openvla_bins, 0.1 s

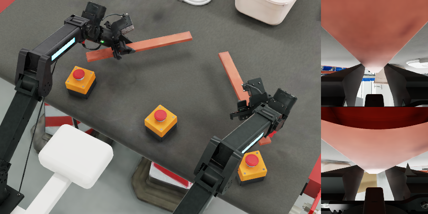R 271 -16 1585, -26 -31 91, -95 23 -19, 35. L -102 -204 1711, 73 21 65, -28 -78 56, 35. Camera 1350, 0 -58 -81

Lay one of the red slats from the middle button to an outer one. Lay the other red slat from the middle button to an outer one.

128 128 128 128 128 128 63 128 128 128 128 128 128 62
